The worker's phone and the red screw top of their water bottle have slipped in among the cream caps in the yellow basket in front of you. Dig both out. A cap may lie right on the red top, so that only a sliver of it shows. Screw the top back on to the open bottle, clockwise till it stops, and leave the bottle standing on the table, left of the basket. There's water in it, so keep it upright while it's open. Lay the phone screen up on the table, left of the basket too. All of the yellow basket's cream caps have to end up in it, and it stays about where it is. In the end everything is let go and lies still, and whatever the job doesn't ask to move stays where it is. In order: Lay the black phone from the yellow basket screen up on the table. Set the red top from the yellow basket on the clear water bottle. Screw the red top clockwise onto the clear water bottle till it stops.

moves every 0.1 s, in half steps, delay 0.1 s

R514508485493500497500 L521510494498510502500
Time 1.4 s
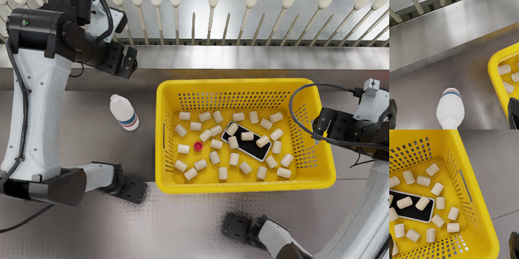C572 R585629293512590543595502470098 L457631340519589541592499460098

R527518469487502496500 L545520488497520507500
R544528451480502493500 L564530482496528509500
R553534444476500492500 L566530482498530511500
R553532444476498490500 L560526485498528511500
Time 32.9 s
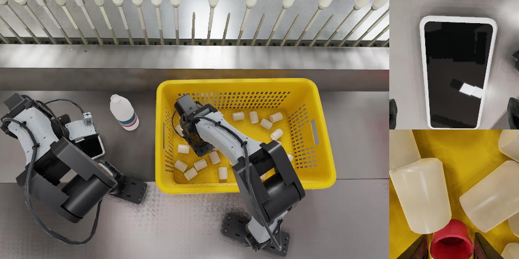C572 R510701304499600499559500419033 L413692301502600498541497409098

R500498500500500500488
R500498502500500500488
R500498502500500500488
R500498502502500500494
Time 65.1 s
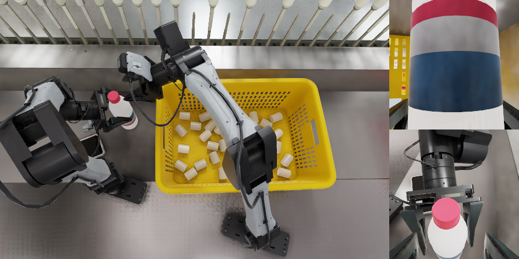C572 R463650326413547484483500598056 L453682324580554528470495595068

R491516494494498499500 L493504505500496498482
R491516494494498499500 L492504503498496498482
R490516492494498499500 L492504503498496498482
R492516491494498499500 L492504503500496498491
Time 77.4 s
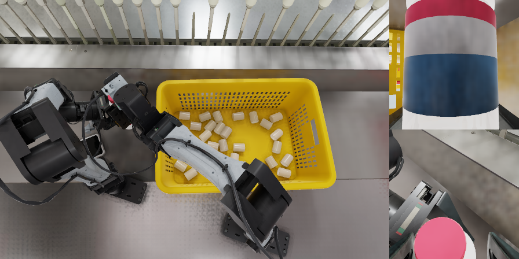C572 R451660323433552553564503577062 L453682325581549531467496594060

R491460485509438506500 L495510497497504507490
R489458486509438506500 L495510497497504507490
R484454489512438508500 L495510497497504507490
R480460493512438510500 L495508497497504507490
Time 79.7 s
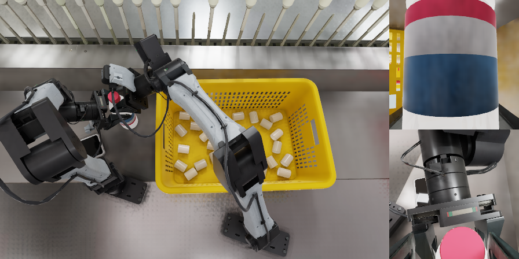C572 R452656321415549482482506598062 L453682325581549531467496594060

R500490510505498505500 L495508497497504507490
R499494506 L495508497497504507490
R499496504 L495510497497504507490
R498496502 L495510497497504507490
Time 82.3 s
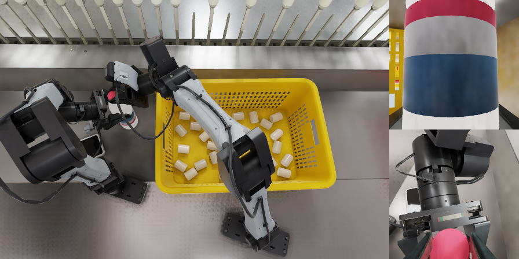C572 R452655323409541490489500599032 L453682325581549532466497594060

R509532506491560483500 L497510494498504509490
R510532508489564484500 L495508495498504509490
R510532508487566486500 L495508495498504509490
R512532510485568486500 L497508494498504509490
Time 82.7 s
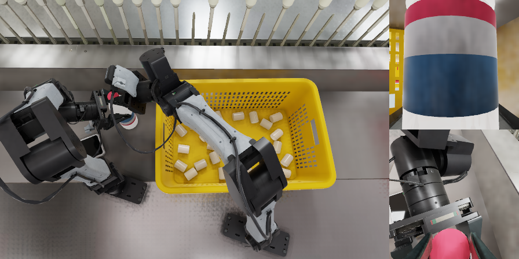C572 R451655322410542512512498599032 L453682325581549532466496594060

R512532510486568488500 L497508494498506509490
R514530510488568490500 L497508494498504509490
R514530508490568490500 L497508494498504509490
R514530510492568491500 L497510494498504509490
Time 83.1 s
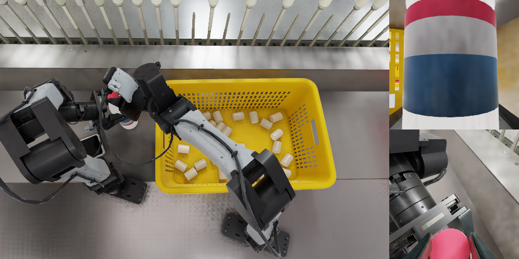C572 R450655322417544534538501592032 L453682325581549532466497594060

R516530507492568491500 L497510494498504509490
R518528507491570494500 L497508494498504509490
R520528507491570496500 L497508494498504509490
R521528504491570498500 L497508494498504509490
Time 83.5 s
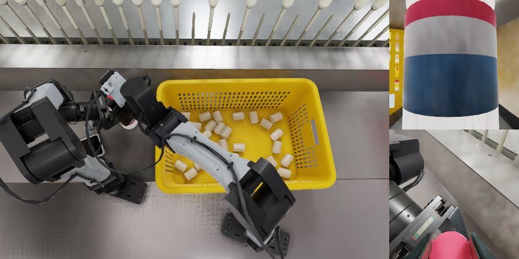C572 R449656323432546557563498578031 L453682325581549532466496594060

R523528504492570499500 L495508495498504509490
R523526504490572502500 L495508495498504509490
R523526504490558502500 L495508497498504509490
R521524504492544503500 L495508497495502507490
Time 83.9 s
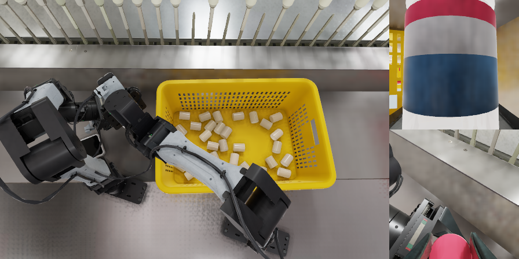C572 R448656323446546570579498562032 L453682325582549531467495594060

R519526503492532503500 L495508497495502507490
R517526503492524501500 L495508497495502507490
R516526501494522501500 L495508497495502507490
R516526501494520499500 L495508497495502507490
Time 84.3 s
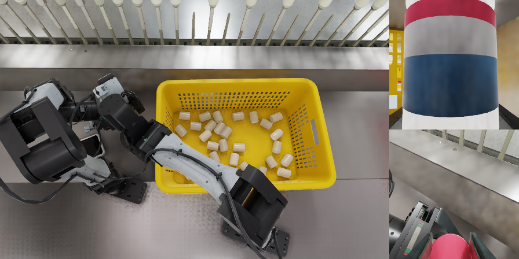C572 R448656323448546572581500558031 L453682325582549531467495594060

R516526501494518499500 L495508497495502507490
R516526501494518499500 L495508497495502507490
R514526501494518499500 L495508497495502507490
R514526501494518499500 L495508497495502507490
R514526501493518497500 L495508497495502507490
R514526501493518497500 L495508497495502507490
R514526501496516499500 L495508497495502507490
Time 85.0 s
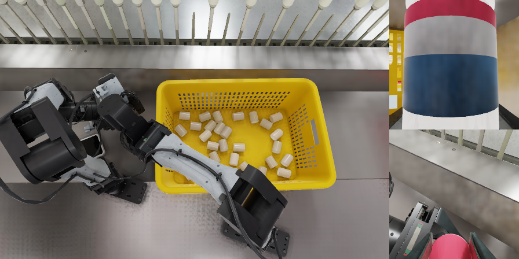C572 R448656323449546573582500558031 L453682325582549531467495594060

R514526501496516499500 L495508497495502507490
R516526501495516497500 L495508497495502507490
R516526501495516497500 L495510497495502507490
R514526501495516497500 L495510497495502507490
R514526501495516497500 L495508497495502507490
R514526501495516497500 L495508497495502507490
R514526501495516497500 L495508497495502507490
R514526501495516497500 L495510497495502507490
R514526501495514497500 L495508497495502507490
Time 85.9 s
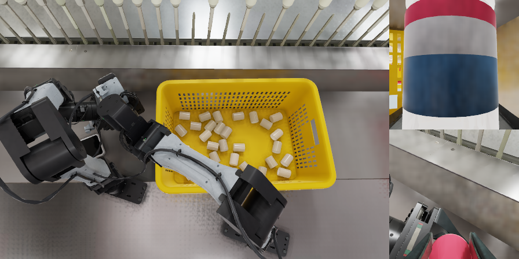C572 R448656323450546574583500556031 L453682325582549531468495594060

R514524501495512497500 L495508497495502507490
R513522502495508497500 L495508497495500507490
R511522502497506496500 L493508497495500507490
R511522502497506494500 L495508497495500507490
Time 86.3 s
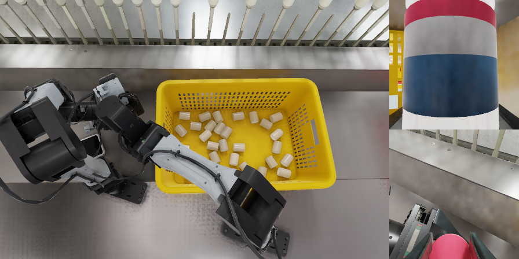C572 R449655323451545575584502553031 L453682325582549531468495595060

R513524502497504494532 L493508497495500507490
R511522502497504494532 L493508497495500507490
R506514501501502496517 L495510497495502507490
R504494499 L495510497495502507490
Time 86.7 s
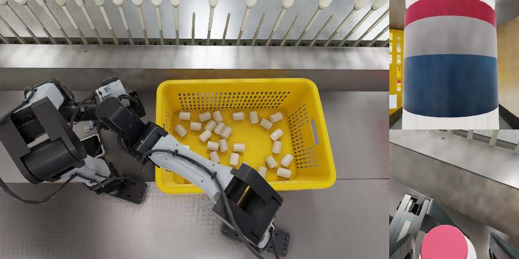C572 R450660323456549575587502550062 L453682325582549531467495594060

R504488497 L495510497495502507490
R501488496504496499500 L495510497495502507490
R499476496504478499500 L495510497496502509490
R497462494504462499500 L495510495496504509490
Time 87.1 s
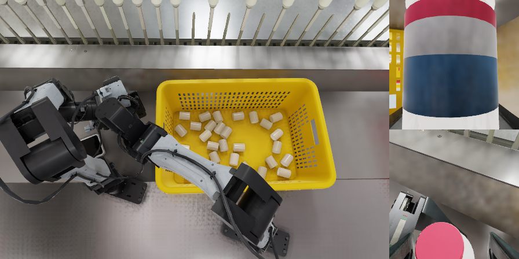C572 R450660323457549575587502549062 L453682325582549531466496594060

R494462491504448499500 L495508495498504509490
R496460491506440501500 L495508495498504509490
R495456483509434502500 L495510495498504509490
R492450479511432504500 L495510495498504509490
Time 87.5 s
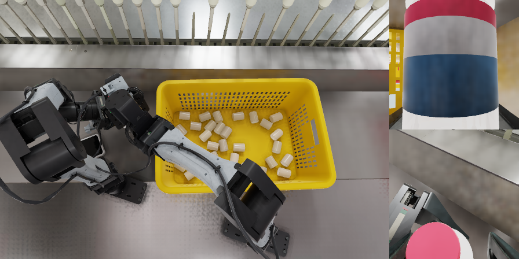C572 R450662324443553563575504566062 L453682325581549531466496594060

R494448479513432506500 L495508495498504509490
R496446478513432506500 L495508495498504509490
R496446478514432508500 L495510495498504509490
R494442481516430509500 L495510495498504509490
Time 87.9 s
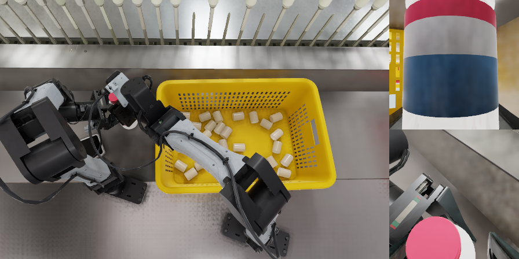C572 R452663323429555544556507583062 L453682325581549531466496594060

R490436488518430511500 L495510495498504509490
R483442487519430513500 L495508495496504509490
R483450483517428513500 L495510495496504509490
R484452481517428513500 L495510495498504509490
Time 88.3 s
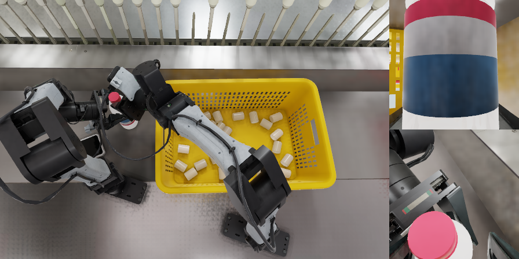C572 R453662324420555522533509594062 L453682325581549531466496594060

R487448482519428517500 L495508495498504509490
R487442484520428521500 L495508495498504509490
R489442486520430523500 L495510495498504509490
R492442487523430526500 L495510495498504509490
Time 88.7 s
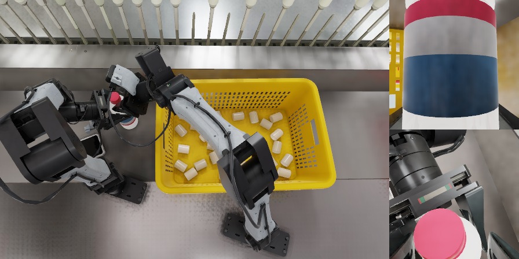C572 R453662323418557496506514599062 L453682325581549531466496594060

R492442491525446526500 L495510495496504509490
R491442496527462528500 L495510495496504509490
R495444495523476526500 L495510495498504509490
R497448494518482523500 L495508495498504509490
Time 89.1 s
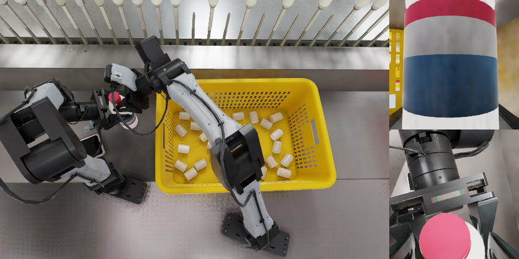C572 R453661323417554484488511599062 L453682325581549531466496594060

R499452496516486519500 L495510495496504509490
R502454498513486518500 L495510495498504509490
R502456498513488518500 L495508495498504509490
R502454498513488518500 L495508495498504509490
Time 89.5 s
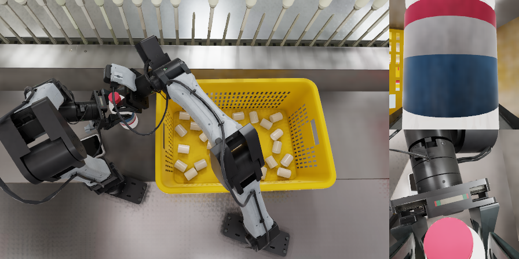C572 R453661323417553483487510599062 L453682325581549531466496594060

R502456498513488516500 L495510495498504509490
R502456498513488516500 L495510495496504509490
R502456498513488516500 L495508495498504509490
R500456500513488518500 L495510495498504509490
R500456500513488516500 L495510495498504509490
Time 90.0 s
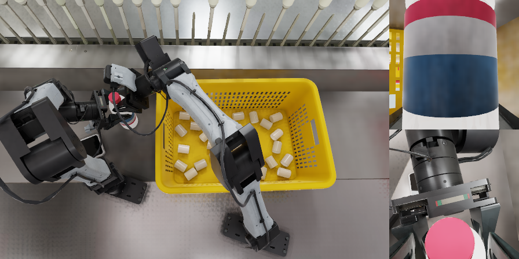C572 R453661323417553483486510599062 L453682325581549531466496594060

R502456500511490516500 L495508495498504509490
R500456500513490516500 L495510495496504509490
R500456500511490516500 L495510495496504509490
R500456500511490516500 L495508495498504509490
R500456500513490518500 L495510495498504509490
R500456500511490516500 L495510495496504509490
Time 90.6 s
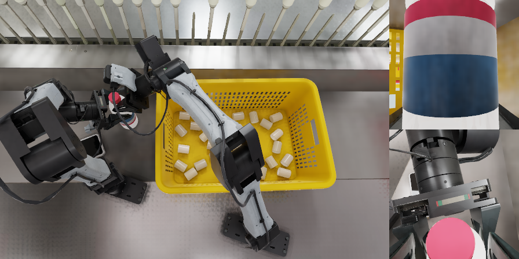C572 R453661323417553483486509599062 L453682325581549531466496594060

R502458498511490516500 L495508495498504509490
R502458498511490516500 L495508495498504509490
R502458498511490516500 L495510495498504509490
R502460498511490516500 L495510495498504509490
R502460498511490516500 L495510495496504509490
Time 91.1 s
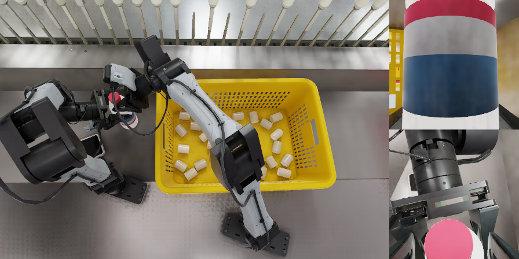C572 R452660323417553484486509599062 L453682325581549531466496594060

R504460497509490515500 L495510495496504509490
R503460495509490515500 L495510495496504509490
R504460497509490515500 L495510495498504509490
R504460497511490516500 L495508495498504509490
R502460498511490516500 L495508495498504509490
R502466498509490515500 L495510495498504509490
R504472499509490515500 L495510495496504509490
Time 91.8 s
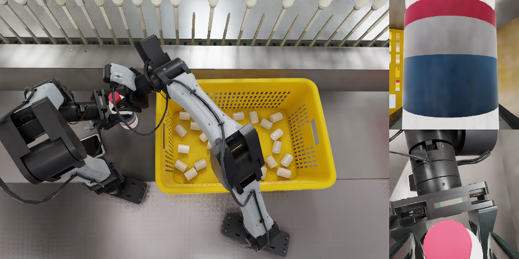C572 R452660323416552484486508599062 L453682325581549531466496594060

R504472499509490515500 L495508495496504509490
R502472498509490515500 L495510495498504509490
R504472497509490515500 L495510495498504509490
R504474497509490515494 L495508495496504509490
R504474497508490513494 L495510495496504509490
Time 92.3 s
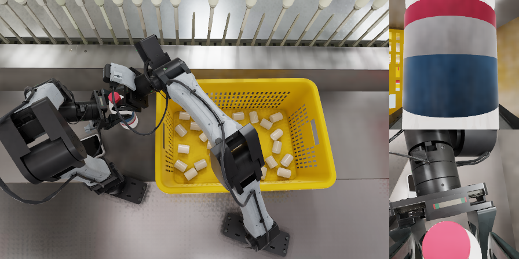C572 R452660323416552484486507599060 L453682325581549531466496594060

R505474495506490513487 L495510495498504509490
R505474495506490513487 L495510495498504509490
R505474495506490513487 L495508495498504509490
R505474495506490513487 L495510495496504509490
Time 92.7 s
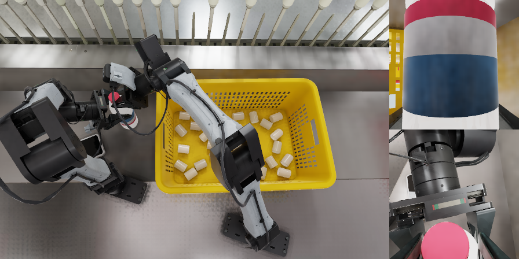C572 R452660324416552484486507599041 L453682325581549531466496594060

R505474495506490513487 L495510495496504509490
R506478497508490511487 L495510495498504509490
R506478497506492511487 L495508495498504509490
R504478497504494509487 L495510495496504509490
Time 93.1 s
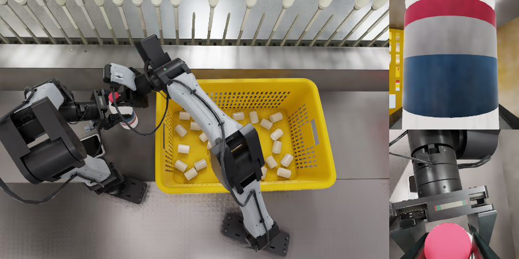C572 R452660323415551483484505599034 L453682325582549531466496594060

R506478497503494508494 L495510495496504509490
R504478499503496508494 L495510495496504509490
R504480499503512508494 L495510495498504509490
R504482501503530508504 L495510495496504509490
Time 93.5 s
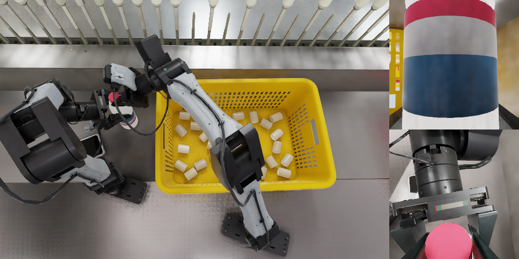C572 R452660323414548483483504598034 L453682325581549531466496594060

R504482501500546500500 L495508495496504509490
R507482507495558493500 L495508495496504509490
R508484509492566491500 L495508495498504509490
R508486509490570492500 L495508495498504509490
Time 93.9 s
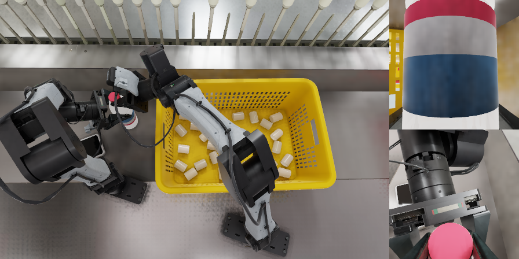C572 R452659323410544501501499600033 L453682325581549531466496594060

R510488510490570492500 L495508495498504509490
R510490510491570494504 L495510495496504509490
R510490512493570495500 L495510495496504509490
R510490510493572497500 L495508495496504509490
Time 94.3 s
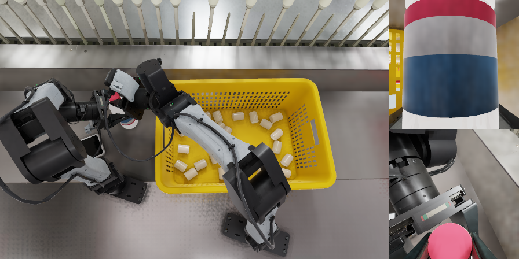C572 R451659322415547526529501596032 L453682325582549531467496594060

R510490510496556499500 L495508495496504509490
R510490508496540499500 L495508495496504509490
R510490508498526500500 L495510495496504509490
R509490506498520500500 L495510495496504509490
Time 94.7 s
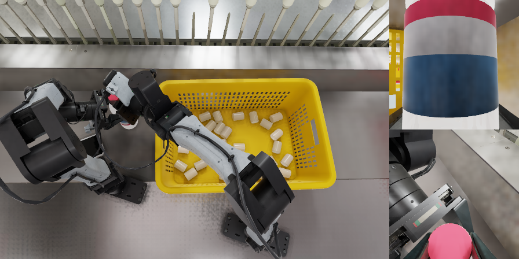C572 R450659322421548539545502589031 L453682325581549531467496594060

R509490504500518500500 L495508495496504509490
R509490504500516500500 L495508495496504509490
R509490504500516500500 L495508495496504509490
R509490504500514500500 L495508495496504509490
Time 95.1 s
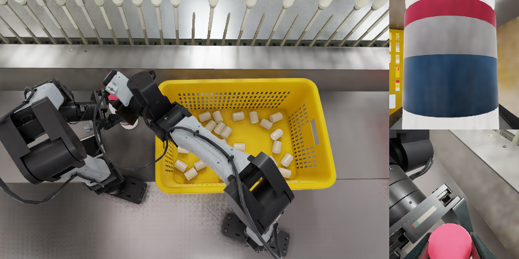C572 R450659322422548540546502589031 L453682325581549531466496594060

R509490504500514500500 L495508495496504509490
R509488504500514500500 L495508495496504509490
R509490504500514500500 L495508495496504509490
R509490504500514500500 L495508495496504509490
R509490504500514500500 L495510495496504509490
R509490504500514500500 L495508495496504509490
R509490504500514500500 L495508495496504509490
R509490504502512500500 L495508495496504509490
R509490504502508500500 L495508495496504509490
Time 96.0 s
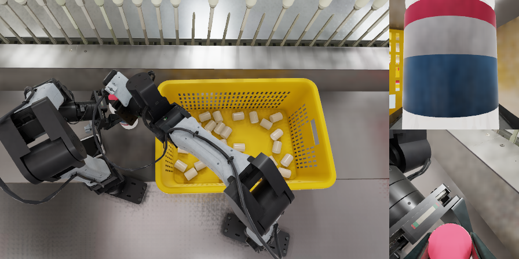C572 R450659322423549542549502587031 L453682325581549531466496594060

R507490505 L495508495496504509490
R507490505 L495508495496504509490
R507490503 L495508495498504509490
R507490503 L495508495498504509490
R507490503 L495510495496504509490
R507490505 L495508495496504509490
R507490505 L495508495496504509490
R507490503 L495508495496504509490
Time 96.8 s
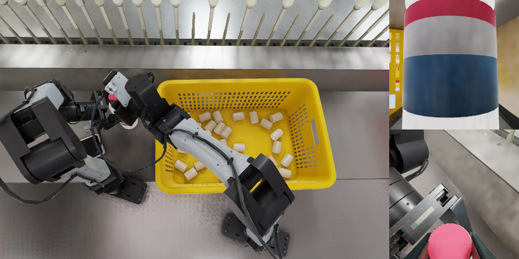C572 R450659322424549543550503586031 L453682325581549531466496594060

R506490501502516500500 L495508495496504509490
R507490503502530500500 L495510495496504509490
R509490506502542500500 L495508495496504509490
R510490508502548500500 L495508495495504507490
R510490508502550502500 L495510495495502507490
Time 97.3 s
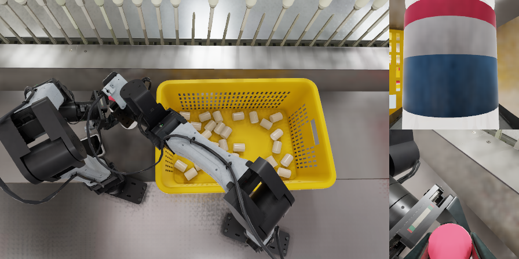C572 R450659322432549554563501578032 L453682325582549531467495594060

R510490510502552502500 L495510495496502509490
R512490510502554502500 L495510495495502507490
R510490512502554502500 L495510497495502507490
R508488513502540502500 L493508497493500507490
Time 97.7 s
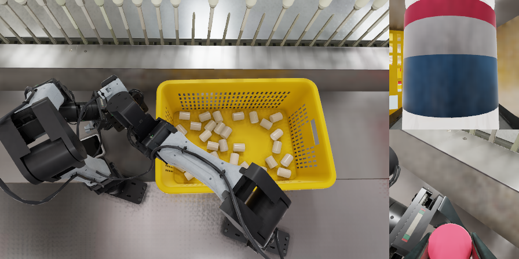C572 R450659321446549568579500561032 L454682324582549530469493595060

R505488515503528504500 L492510499491498506490
R504488513502518502500 L492510499491498506490
R503490514502512502500 L492510499491498506490
R501490514504508499500 L492510499491498506490
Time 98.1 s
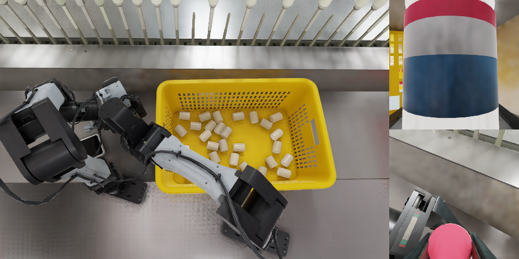C572 R450659321452549573584502554032 L454682324582549530469493595060

R501490514504508499500 L490510500491498506490
R501490514504508499500 L490510500491498506490
R501490514504506499500 L490510500491498506490
R501490514504506499531 L490510500491498506490
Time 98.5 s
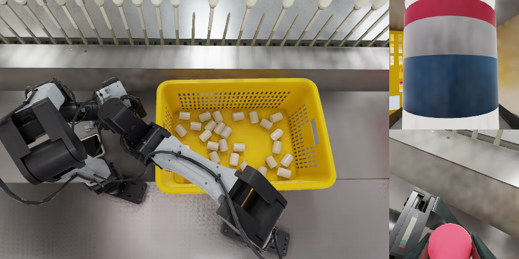C572 R450659321452549573584502554032 L454682324582549530469493595060

R501490514504506499531 L490510500491498506490
R496488511504504499516 L491510498491498506490
R491488508 L491510498493500507490
R487488506 L491510498493500507490
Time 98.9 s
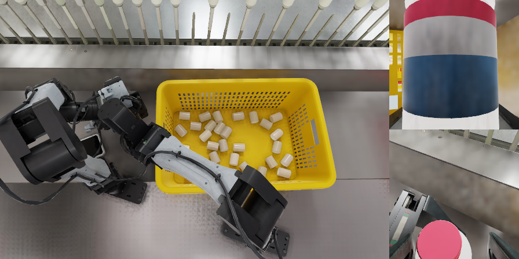C572 R452659322457549575587500550062 L454682325582549531468494595060

R485486507 L491510498493500507490
R483486505502480502500 L491510496493500507490
R480484504502464502500 L491510496493500507490
R478486500502448502500 L491510496493502507490
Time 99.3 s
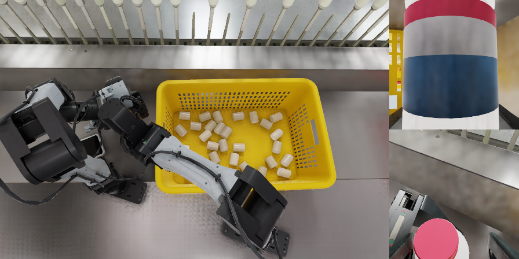C572 R452659323453549573584501554062 L454682325582549531468495594060

R481488495502440502500 L491510496493502507490
R479484488504434501500 L491510496495502507490
R478480482504432501500 L491510498495502507490
R480480479506432501500 L491510496495502507490
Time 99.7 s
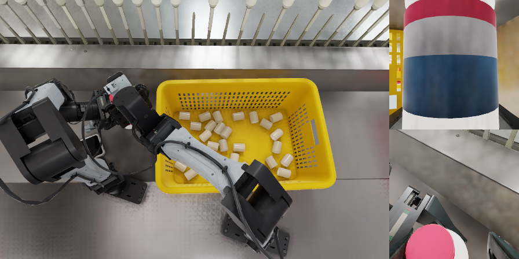C572 R452660324438550560571503570062 L454682325582549531468495594060

R482480479506432501500 L491510496493502507490
R482478481507430503500 L491510496493502507490
R479474484509430504500 L491510498495502507490
R475468488510430508500 L491510498495502507490
